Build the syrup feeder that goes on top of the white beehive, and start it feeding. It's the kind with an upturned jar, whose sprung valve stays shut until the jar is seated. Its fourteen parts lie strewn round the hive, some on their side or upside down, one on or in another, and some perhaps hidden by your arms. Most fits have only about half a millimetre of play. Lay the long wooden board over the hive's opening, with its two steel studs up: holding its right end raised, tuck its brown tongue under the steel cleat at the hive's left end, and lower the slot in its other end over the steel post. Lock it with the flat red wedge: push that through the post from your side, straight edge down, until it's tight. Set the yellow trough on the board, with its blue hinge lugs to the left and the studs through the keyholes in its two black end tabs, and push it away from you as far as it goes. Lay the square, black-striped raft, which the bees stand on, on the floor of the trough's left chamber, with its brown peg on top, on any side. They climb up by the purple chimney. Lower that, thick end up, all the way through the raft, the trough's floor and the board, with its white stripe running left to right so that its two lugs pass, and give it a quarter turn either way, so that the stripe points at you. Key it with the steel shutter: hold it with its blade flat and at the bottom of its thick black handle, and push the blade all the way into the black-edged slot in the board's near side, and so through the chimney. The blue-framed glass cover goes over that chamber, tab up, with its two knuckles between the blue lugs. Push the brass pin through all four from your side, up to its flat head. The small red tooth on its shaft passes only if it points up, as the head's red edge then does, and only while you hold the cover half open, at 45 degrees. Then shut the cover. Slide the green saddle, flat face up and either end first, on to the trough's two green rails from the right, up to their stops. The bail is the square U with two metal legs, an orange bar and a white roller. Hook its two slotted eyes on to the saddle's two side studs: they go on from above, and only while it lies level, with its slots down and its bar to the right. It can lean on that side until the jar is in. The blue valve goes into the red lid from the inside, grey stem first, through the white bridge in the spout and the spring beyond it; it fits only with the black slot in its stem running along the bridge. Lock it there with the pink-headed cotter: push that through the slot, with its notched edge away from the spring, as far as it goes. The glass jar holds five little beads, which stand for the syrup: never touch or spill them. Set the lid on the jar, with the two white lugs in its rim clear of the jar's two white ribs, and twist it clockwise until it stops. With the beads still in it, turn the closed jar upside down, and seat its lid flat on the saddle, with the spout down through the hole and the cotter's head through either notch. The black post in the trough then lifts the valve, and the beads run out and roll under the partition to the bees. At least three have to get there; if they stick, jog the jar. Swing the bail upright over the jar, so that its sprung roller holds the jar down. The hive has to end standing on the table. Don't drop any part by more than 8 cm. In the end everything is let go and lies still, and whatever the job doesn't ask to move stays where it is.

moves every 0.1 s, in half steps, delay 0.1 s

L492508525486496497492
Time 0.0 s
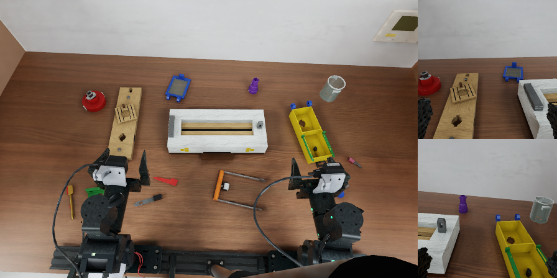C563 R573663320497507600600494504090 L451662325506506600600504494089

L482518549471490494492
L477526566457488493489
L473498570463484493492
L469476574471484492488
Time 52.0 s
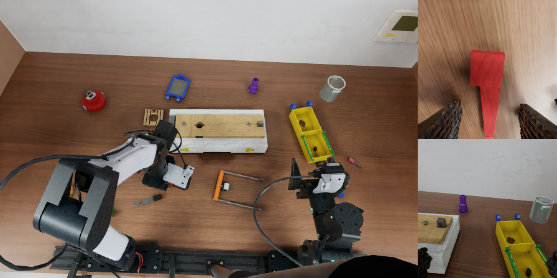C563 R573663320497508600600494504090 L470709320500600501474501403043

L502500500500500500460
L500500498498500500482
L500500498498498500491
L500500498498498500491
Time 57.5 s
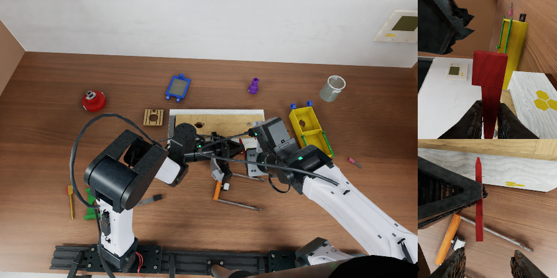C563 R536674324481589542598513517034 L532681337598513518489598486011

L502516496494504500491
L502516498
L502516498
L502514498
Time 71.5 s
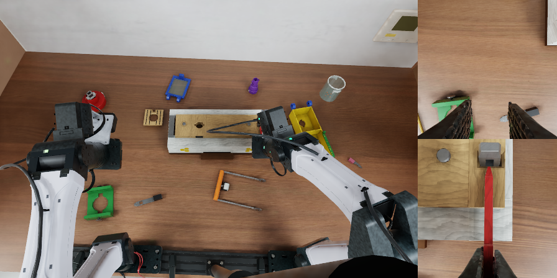C563 R547687341499588547600500502006 L443661322501590543600499499027

R498498504
R498498506
R498498506
R501500508
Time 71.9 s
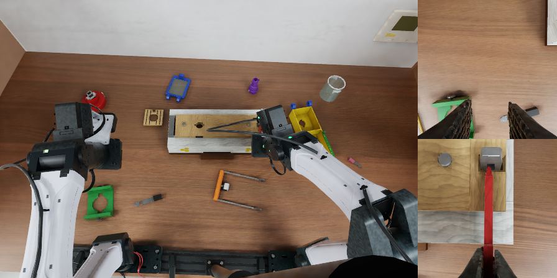C563 R547687342498588547600501502006 L443661322501590543600499499027

R500500506
R501500508
R501498508
R503498510
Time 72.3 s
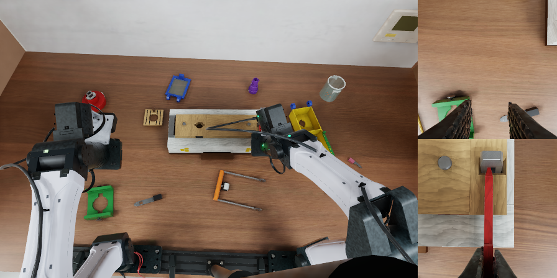C563 R547687343499589546600501502006 L443661322501590543600499499027

R503498510
R503498510
R501498508
R501498510
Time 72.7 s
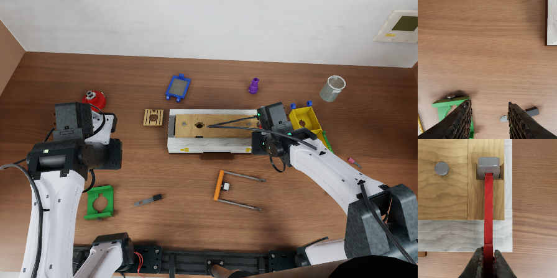C563 R547687344499589546600501501006 L443661322501590543600499499027

R501498508
R500498506
R500498504
R500498504
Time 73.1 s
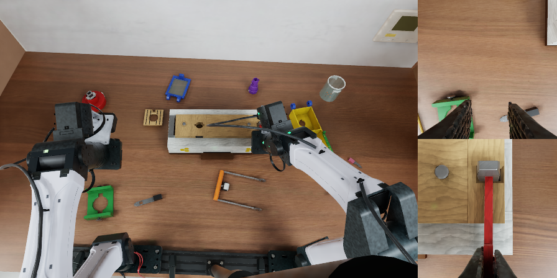C563 R547687345499589546600501501006 L443661322501590543600499499027

hold
hold
R501500508502500500509
R501502512
